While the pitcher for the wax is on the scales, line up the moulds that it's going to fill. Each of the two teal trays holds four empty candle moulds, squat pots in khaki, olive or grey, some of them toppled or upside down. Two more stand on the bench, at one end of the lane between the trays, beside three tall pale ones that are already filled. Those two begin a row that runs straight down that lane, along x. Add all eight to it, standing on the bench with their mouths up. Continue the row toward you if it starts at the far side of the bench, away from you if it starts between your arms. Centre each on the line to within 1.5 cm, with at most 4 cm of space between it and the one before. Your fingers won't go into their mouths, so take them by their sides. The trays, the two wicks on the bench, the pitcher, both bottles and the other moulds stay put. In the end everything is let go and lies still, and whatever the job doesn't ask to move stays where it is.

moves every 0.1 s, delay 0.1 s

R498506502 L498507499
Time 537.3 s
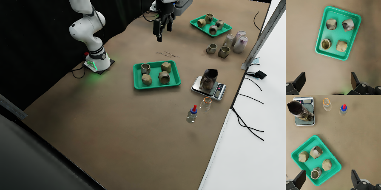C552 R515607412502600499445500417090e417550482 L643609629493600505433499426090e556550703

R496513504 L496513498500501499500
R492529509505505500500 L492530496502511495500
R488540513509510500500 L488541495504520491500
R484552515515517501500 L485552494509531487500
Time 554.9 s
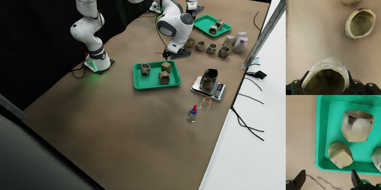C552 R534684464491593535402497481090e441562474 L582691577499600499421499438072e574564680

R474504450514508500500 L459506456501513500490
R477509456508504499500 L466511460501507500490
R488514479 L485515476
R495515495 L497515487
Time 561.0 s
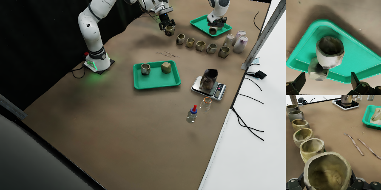C552 R546697567536562430412499453080e462591531 L646691588521576561406500533090e586604652

R501498501
R501498500
R501498500
R501498500
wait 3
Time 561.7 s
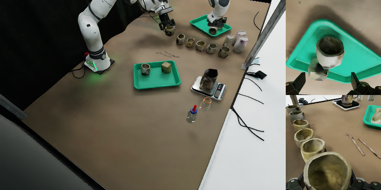C552 R546697567537562430412499453080e462592531 L646691587521576561406500533090e586604652

hold
R502508499 L501509503
R504516497 L502519506499500501500
R506525497 L504531509
R507527497 L505534511498500501500
R506521499 L504530509
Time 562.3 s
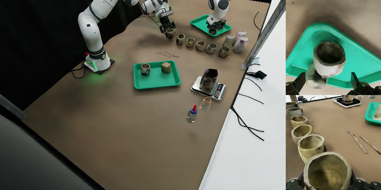C552 R548702566537561430412499453080e463595532 L646698590520577560406499533090e588605653

R504517500 L502526507
R503509501 L502518505
R502505501 L501514503
R501503500500500500514 L501507502
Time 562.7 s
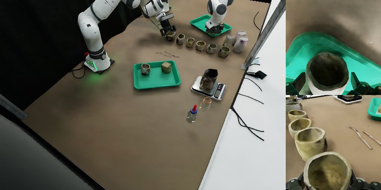C552 R549709566537561430412499453080e465599533 L647710593520578560406499533090e590607654

R500503500500500500510 L501504501
R500503500500500500510 L501502501500500499460
R501501501500500500505 L501502501500500499460
R499498503 L501501500500500499460
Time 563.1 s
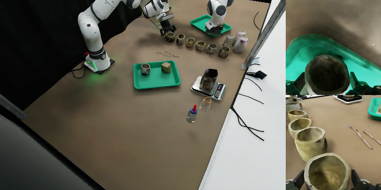C552 R549710565537561430412500453090e465600533 L648711593520578560406499533082e590607654

R498494505 L500501500500500500460
R492480510 L500498500500500500460
R486468514 L500494500500500500460
R475459496503501501500 L497481500
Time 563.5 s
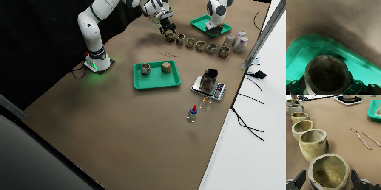C552 R548704568537561430412500453090e463596533 L648711593520578559406499533076e590606655

R467460475504501502500 L493469500
R465474448511502504500 L472461499496498497490
R466487440517502505500 L455462498492495493490
R466495436520502506500 L439471499484490487490
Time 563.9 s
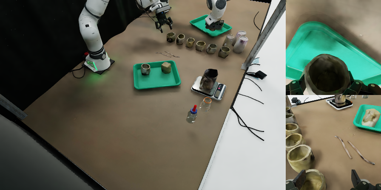C552 R536690557533569435410502456090e453575521 L641698592521579557405504530076e587596658

R465494438520503506500 L437479499478487483490
R464493443520503506500 L435488500475485484490
R465495442520503507500 L435489500475484484490
R465498441520503507500 L435490497474484486490
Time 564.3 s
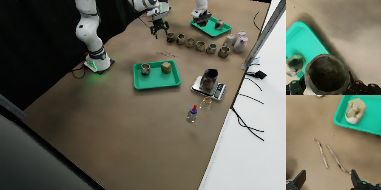C552 R525687534525585453408506461090e435556504 L618690589530587539405529509076e578573669

R467497443519504507500 L435491498473484486490
R468498447518504507500 L438495498474485489490
R469498450517503507500 L442498497475485490490
R469499448518503507500 L446502496476486492490
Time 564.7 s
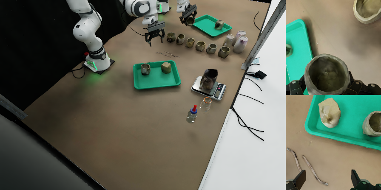C552 R510686507512597479405505469090e411549501 L588686587542590510416543467076e560558680

R469500446518504507500 L448503497476487493490
R468500444518504508500 L451504498477488494490
R469500444518503508500 L453504497477488495490
R473505449513502506500 L453506496477489496490
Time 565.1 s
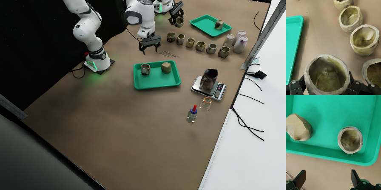C552 R497686483501600504403502476090e403548497 L566687585550586488429533438076e550555682

R477510456507501503500 L453506496477490497490
R487517478 L449506496477489498490
R494517491 L445506494476489498490
R500510499 L447509494482493498490
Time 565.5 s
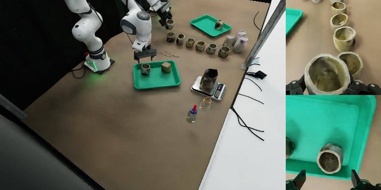C552 R489689468496599513402499478090e405548493 L548689583555578472440514421076e545556680

R501504500 L453514494489496499490
L476516494496497500490
L493515494
L502508497
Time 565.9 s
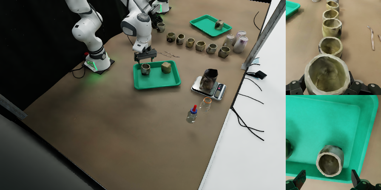C552 R489692468497599513402500478090e407548492 L529694581559571463447500415076e541562670

L500502498
L498498499
hold
hold
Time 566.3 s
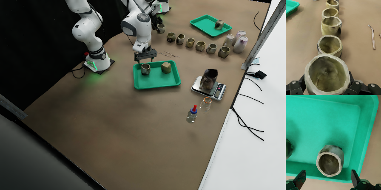C552 R489692468497599513403500478090e408548492 L529696580559571463447500415076e542564667

hold
R499510501 L503507499
R499520502 L505515497
R500532501 L506524496
R501535502 L505527494
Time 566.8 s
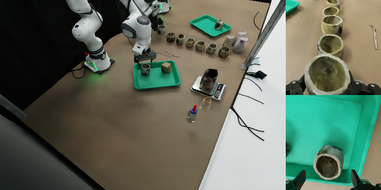C552 R488697468496599513403499478090e412549491 L531700580560571463447500415076e542565665

R502531502 L503521495
R502527502 L502517497
R502519501 L501509498
R502515500 L500505498
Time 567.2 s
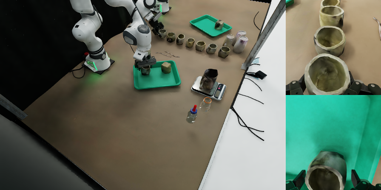C552 R488710469496599513402499478090e423551487 L532708579560571463447500415076e544570659

R502508500 L500502498499500500514
R502504501 L499502498499500500514
R501502501500500500460 L499502499500500500514
R501501500500500500460 L500502500500500500508
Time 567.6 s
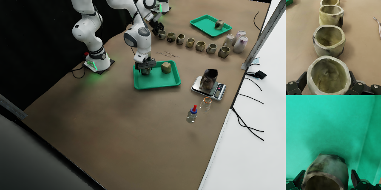C552 R488713469496599513402499478089e427553486 L532709579560571462447499415086e543571659

R501501500500500500460 L498498501
R501501499500500500460 L496494502
R501497500500500500460 L490480508
R501494500500500500460 L488467513
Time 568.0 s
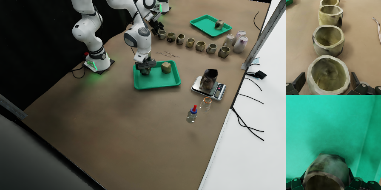C552 R488713469496599513402499478074e426553486 L531708579559571462447499415090e543569661

R502480504500500500460 L509459518501498500500
R501469508 L533459519502496501500
R503463531499495500490 L558476516504490504500
R503468551499491500490 L563489511504485506500
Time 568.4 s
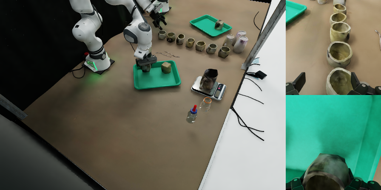C552 R490704472497599514403500476074e420550489 L539692585561571466452499412090e542559673

R507480567499485500490 L564499509505480505500
R508487567499480499490 L563499507504478504500
R509493565499479499490 L562497507504478502500
R509493567499478500490 L562499508504478501500
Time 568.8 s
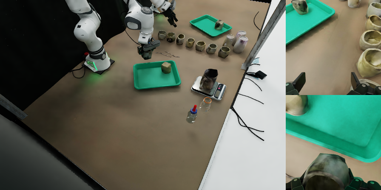C552 R492696499495599511412501452074e411548497 L567689590564576488480501402090e549557678

R509494567499478500490 L563501508504478499500
R511496566499478500490 L564499506504478497500
R510497566499478500490 L563499506504479496500
R510497566499478501490 L562500506503479495500
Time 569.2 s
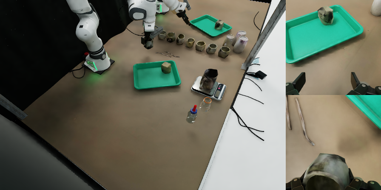C552 R496694528492599508433501426074e414549501 L594689594566574514514506401090e557561673

R511498566499478501490 L564501506503479493500
R512499565499478501490 L563501505504479492500
R512500565500478501490 L563501505504480490500
R511499566500478502490 L564500505503480489500
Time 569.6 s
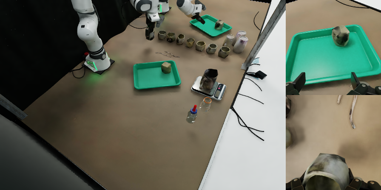C552 R499693553490599505458500409074e424552505 L619689597566567535541507409090e565569666

R511499566499479502490 L564500505503482488500
R512500566499479501490 L565501505503484488500
R512505558500486501490 L557506506502490491500
R512511549500493501490 L548511506502495495500
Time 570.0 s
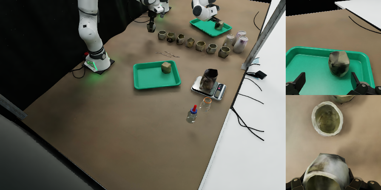C552 R503694584486599501492500400074e440561512 L649689602564553556566501425090e574585655

R511515526 L529512506
R507515510 L516512504
R503507498 L504507501
R502501499 L501502500
